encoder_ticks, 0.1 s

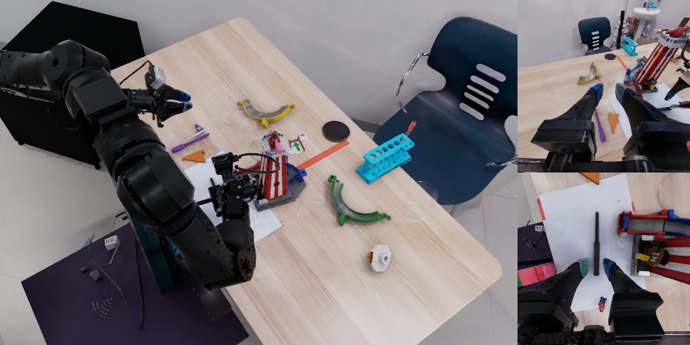R joints 18 29 -60 88 25 26 -44, 200 2 62, 7 51 -86, 97 -22 -5, 21. L joints 51 -53 -2 107 -39 -2 -23, 236 215 202, 90 -34 -27, -35 -94 0, 20. Camera -98 -572 1094, 33 47 -82, 83 -56 1
2258,2373,1363,3050,2329,2349,1551,21,2627,1447,2027,3269,1605,2022,1786,20

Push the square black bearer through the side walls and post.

2222,2424,1372,3005,2277,2380,1768,33,2627,1447,2027,3269,1605,2022,1786,20
